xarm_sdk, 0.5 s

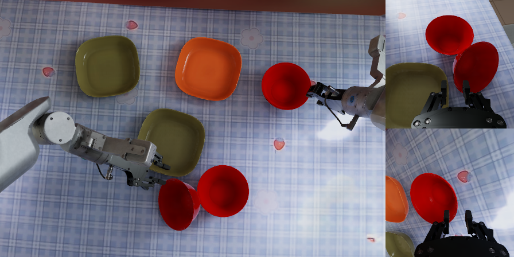R 496 -245 83, 30 31 -90, -38 -83 -41, 25. L 312 83 88, -19 -76 -62, -98 22 4, 25. Camera 165 7 1178, 22 1 -98, 5 -100 0
right.set_servo_cartesian([495.9, -244.7, 83.2, -155.5, -7.5, -28.1])
right.set_gripper_position(306)
left.set_servo_cartesian([312.0, 82.5, 88.0, 176.3, -51.4, -99.5])
left.set_gripper_position(309)

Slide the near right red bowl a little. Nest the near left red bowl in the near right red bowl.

right.set_servo_cartesian([495.8, -244.6, 83.2, -155.5, -7.4, -28.0])
right.set_gripper_position(310)
left.set_servo_cartesian([307.3, 66.1, 76.4, 177.1, -51.7, -100.0])
left.set_gripper_position(306)
